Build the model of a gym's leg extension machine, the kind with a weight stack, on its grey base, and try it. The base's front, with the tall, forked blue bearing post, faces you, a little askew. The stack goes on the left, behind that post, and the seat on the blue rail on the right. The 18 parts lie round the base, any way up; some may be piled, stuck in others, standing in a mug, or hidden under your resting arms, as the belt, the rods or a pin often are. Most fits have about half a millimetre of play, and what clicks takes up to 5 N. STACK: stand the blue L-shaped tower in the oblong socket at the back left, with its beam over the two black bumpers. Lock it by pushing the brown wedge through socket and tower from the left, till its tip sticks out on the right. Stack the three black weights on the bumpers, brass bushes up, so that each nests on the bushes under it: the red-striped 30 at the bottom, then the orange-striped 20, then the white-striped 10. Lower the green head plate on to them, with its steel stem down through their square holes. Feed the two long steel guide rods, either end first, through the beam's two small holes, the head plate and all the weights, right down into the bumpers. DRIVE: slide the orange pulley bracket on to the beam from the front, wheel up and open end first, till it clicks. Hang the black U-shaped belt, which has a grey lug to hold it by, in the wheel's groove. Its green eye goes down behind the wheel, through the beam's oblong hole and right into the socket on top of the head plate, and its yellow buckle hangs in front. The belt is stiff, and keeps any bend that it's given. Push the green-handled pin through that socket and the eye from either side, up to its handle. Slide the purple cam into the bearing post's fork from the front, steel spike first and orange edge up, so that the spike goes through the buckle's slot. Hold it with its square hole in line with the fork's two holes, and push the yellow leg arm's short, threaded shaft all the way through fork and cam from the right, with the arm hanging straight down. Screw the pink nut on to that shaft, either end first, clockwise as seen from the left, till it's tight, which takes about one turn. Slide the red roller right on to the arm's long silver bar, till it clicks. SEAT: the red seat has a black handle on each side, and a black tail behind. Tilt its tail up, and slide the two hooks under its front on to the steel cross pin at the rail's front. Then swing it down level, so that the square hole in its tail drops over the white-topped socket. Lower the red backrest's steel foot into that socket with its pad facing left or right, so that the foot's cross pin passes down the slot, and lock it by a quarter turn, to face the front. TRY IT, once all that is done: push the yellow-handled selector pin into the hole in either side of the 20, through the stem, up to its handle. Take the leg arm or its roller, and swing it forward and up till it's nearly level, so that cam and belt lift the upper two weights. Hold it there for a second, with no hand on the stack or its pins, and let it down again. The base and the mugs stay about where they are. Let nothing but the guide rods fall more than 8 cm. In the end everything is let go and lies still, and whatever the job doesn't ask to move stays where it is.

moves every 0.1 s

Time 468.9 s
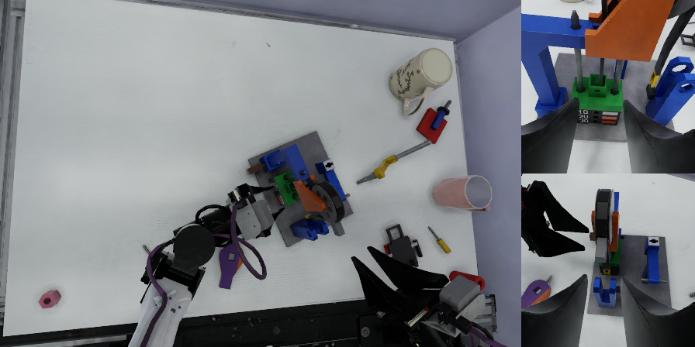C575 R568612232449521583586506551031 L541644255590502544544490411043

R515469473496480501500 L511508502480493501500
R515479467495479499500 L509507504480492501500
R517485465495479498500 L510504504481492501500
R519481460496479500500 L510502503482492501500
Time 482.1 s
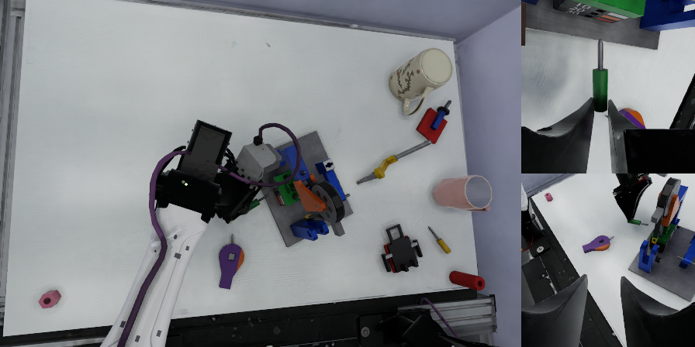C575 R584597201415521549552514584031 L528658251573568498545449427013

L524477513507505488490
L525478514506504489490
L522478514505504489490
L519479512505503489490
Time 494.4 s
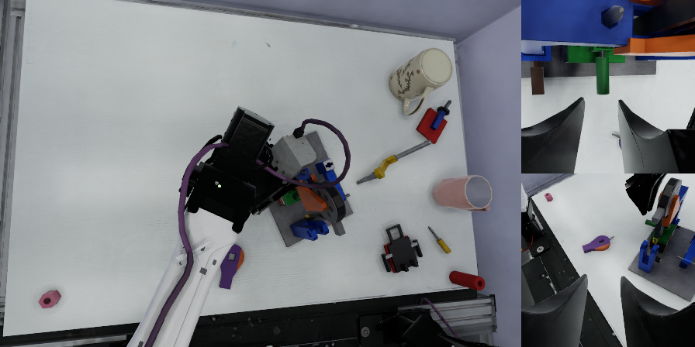C575 R584597201415521549552514584031 L537647258572569506540465415032

L489494495496499502500
L492496495496500502500
L495499493496500502500
L497502493497500501500
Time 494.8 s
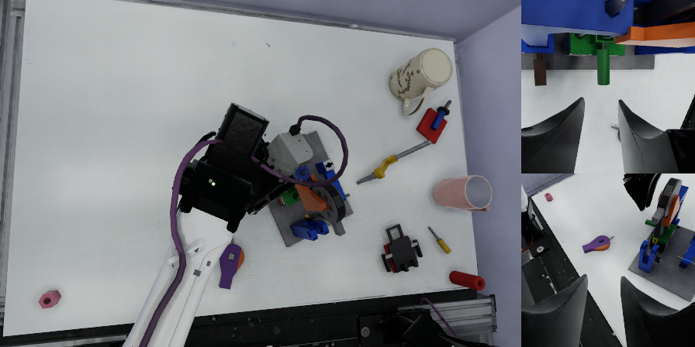C575 R584597201415521549552514584031 L535645258572570505541464416032

L498503495
L499502498
L499503498
L499504498
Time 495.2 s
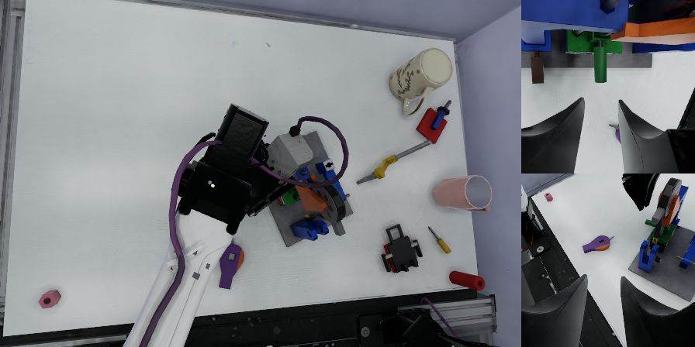C575 R584597201415521549552514584031 L535645257572570505541464416032

L499505499
L499505499
L499504499
L500503499
hold
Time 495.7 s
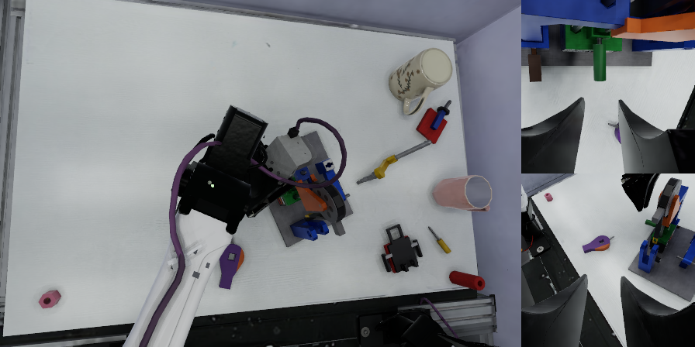C575 R584597201415521549552514584031 L535646257571570504541463417032

hold
hold
hold
hold
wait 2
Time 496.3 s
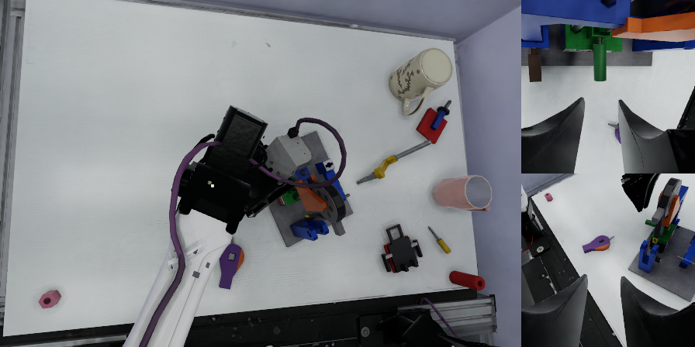C575 R584597201415521549552514584031 L535646257571570504541463417032

hold
hold
hold
hold
L501500501503500498468
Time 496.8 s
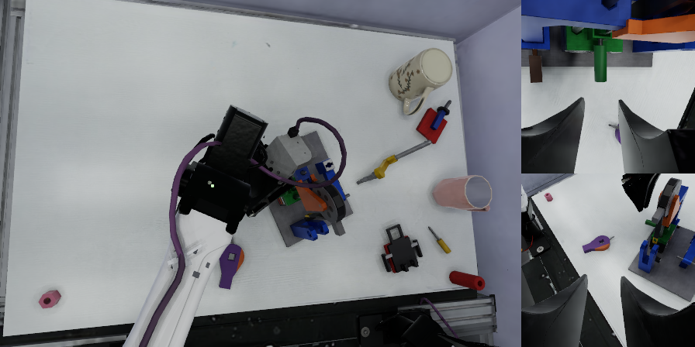C575 R584597201415521549552514584031 L535646257572570504541463417026

L502500503507499496468
L503498503512499492480
L506494506517499489500
L506494508521499486500
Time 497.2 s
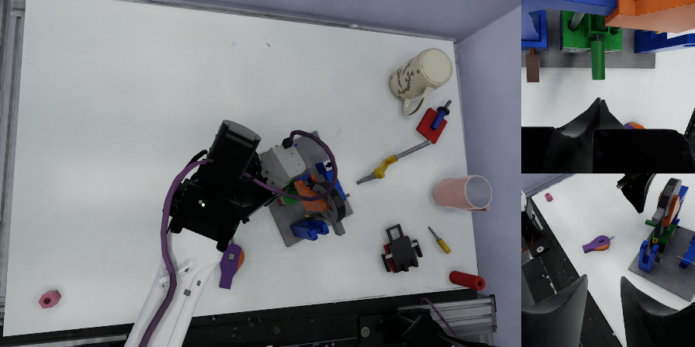C575 R584597201415521549552514584031 L534648255575565511540468414000

L506497510522498484500
L503499508523497482500
L501499507523497481500
L500498507519497484500
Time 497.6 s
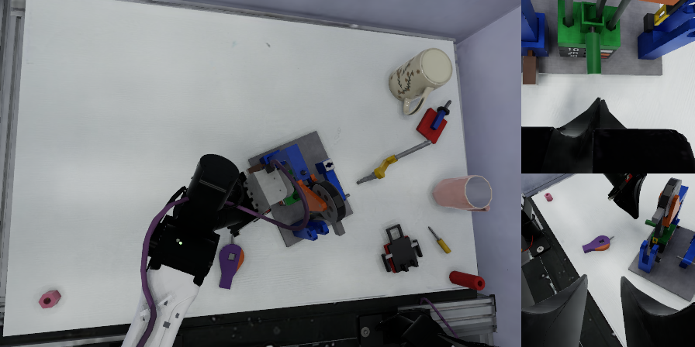C575 R584597201415521549552514584031 L533652252582552522539476411000

L502496509515497486500
L503495510512498489500
L501498508508498492500
L500499506506498494500
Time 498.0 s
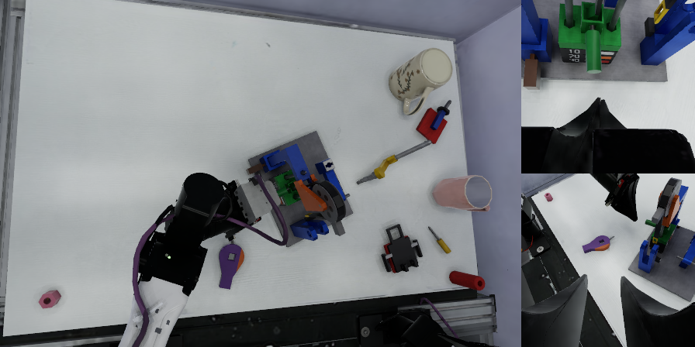C575 R584597201415521549552514584031 L533654251586543528539480410000

L500497506505498495500
L503496507504499497500
L506496508503499498500
L509496509503499498500
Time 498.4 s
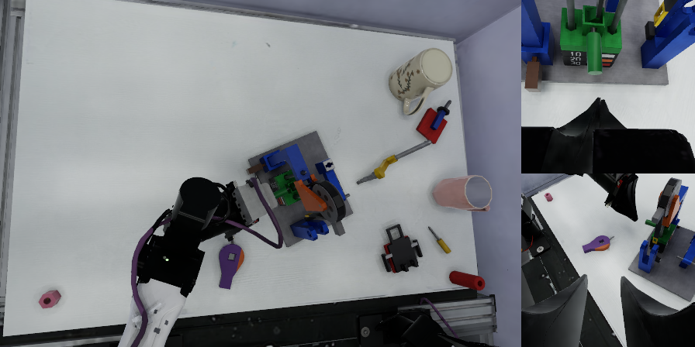C575 R584597201415521549552514584031 L533653252587540529539481410000

L510497508
L509499508
L507501507
L506503506
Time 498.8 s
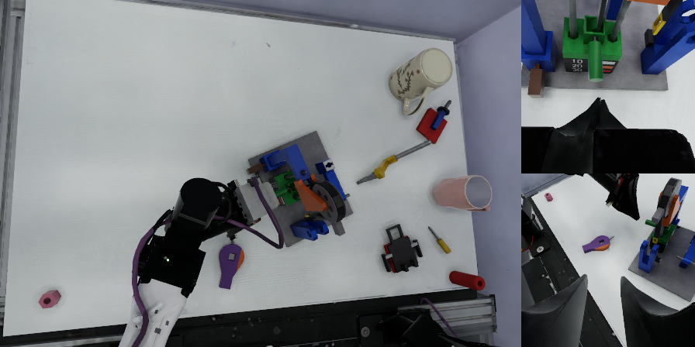C575 R584597201415521549552514584031 L534652252588538530539481410000

L505504506
L504504506
L504504506
L503504506
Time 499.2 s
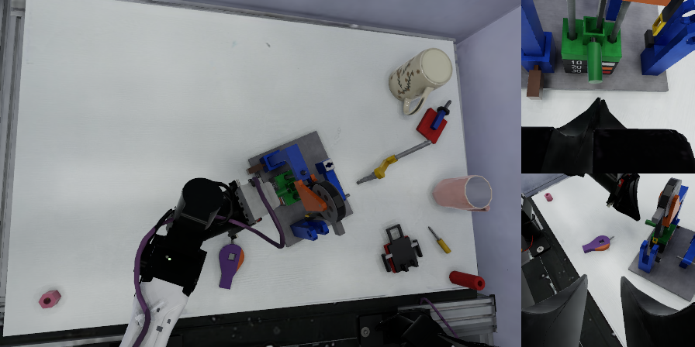C575 R584597201415521549552514584031 L535653253588538530539481410000

L502502506
L501498506
L501495505
L501494504
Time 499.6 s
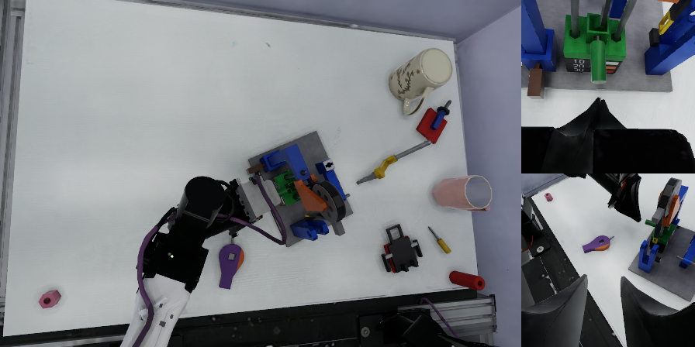C575 R584597201415521549552514584031 L535654254587539531540482410000

L501496503
L501498501
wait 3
L504500501
L508500502
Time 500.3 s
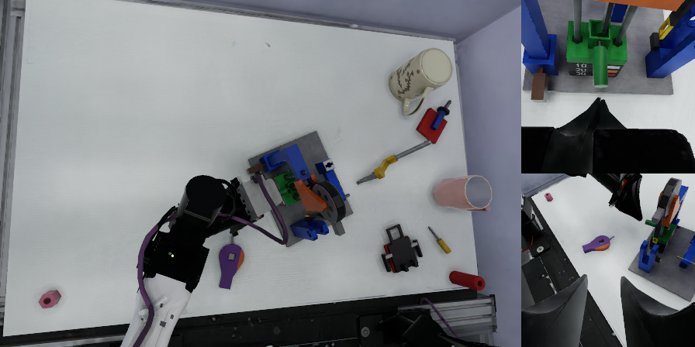C575 R584597201415521549552514584031 L536653254587538531540482410000

L508500502
L507500502
L505501503
L505500504
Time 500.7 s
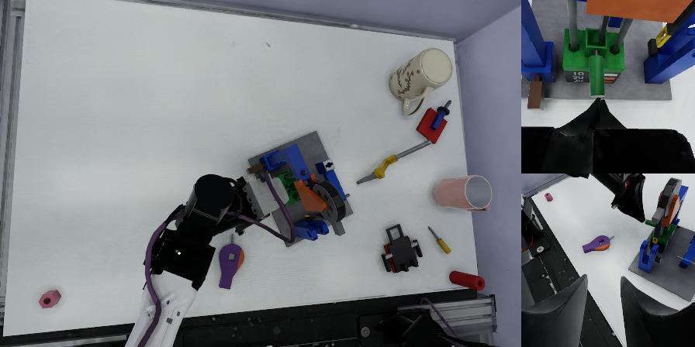C575 R584597201415521549552514584031 L538653255587538530539482410000

L506501504
L506499503501500500500
L506498503
L504498502
